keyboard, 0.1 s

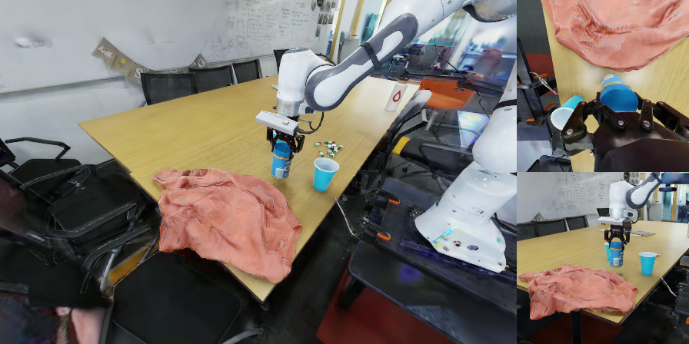R 107 409 638, 0 100 0, -79 0 61, 75. Camera 565, 2 61 79, 100 -4 0

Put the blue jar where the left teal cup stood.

> a9 w10 q1 x40
